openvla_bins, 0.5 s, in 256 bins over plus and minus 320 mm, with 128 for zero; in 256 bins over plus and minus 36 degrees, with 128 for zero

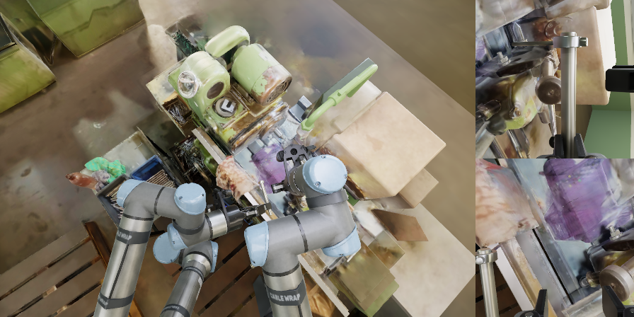R 166 90 718, -1 20 98, 97 -25 6, 47. L 99 163 731, 87 -16 46, 41 -27 -87, 11. Camera 1338, 0 -26 -97

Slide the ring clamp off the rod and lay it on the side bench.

121 127 127 128 127 128 135 128 128 128 128 128 128 1
